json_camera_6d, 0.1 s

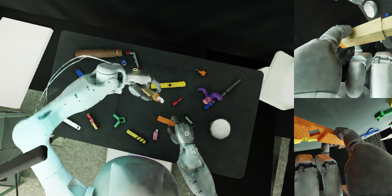R 123 130 1192, -36 -29 89, -39 91 14, 23, tips -47 -81 197, -46 -112 198, -27 -79 96, -7 -82 91, 12 -87 82. L 29 -6 965, 48 68 55, 63 -71 32, 15, tips -46 84 191, -49 112 194, -26 78 96, -7 82 92, 11 86 82. Camera 1287, 0 -4 -100
{"right": {"position": [0.123, 0.130, 1.192], "rotation": [0.849, 0.293, 0.439, -0.388, 0.910, 0.143], "gripper": 0.023, "thumb": [-0.047, -0.081, 0.197], "index": [-0.046, -0.112, 0.198], "middle": [-0.027, -0.079, 0.096], "ring": [-0.007, -0.082, 0.091], "little": [0.012, -0.087, 0.082]}, "left": {"position": [0.029, -0.006, 0.965], "rotation": [-0.610, -0.190, 0.769, 0.628, -0.708, 0.323], "gripper": 0.015, "thumb": [-0.046, 0.084, 0.191], "index": [-0.049, 0.112, 0.194], "middle": [-0.026, 0.078, 0.096], "ring": [-0.007, 0.082, 0.092], "little": [0.011, 0.086, 0.082]}}

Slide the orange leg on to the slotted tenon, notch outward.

{"right": {"position": [0.120, 0.130, 1.186], "rotation": [0.851, 0.260, 0.455, -0.367, 0.916, 0.163], "gripper": 0.000, "thumb": [-0.048, -0.081, 0.197], "index": [-0.046, -0.112, 0.198], "middle": [-0.027, -0.079, 0.096], "ring": [-0.007, -0.082, 0.091], "little": [0.012, -0.087, 0.082]}, "left": {"position": [0.021, -0.006, 0.956], "rotation": [-0.600, -0.199, 0.775, 0.648, -0.690, 0.324], "gripper": 0.000, "thumb": [-0.046, 0.083, 0.192], "index": [-0.049, 0.112, 0.194], "middle": [-0.026, 0.078, 0.097], "ring": [-0.007, 0.082, 0.092], "little": [0.011, 0.086, 0.082]}}
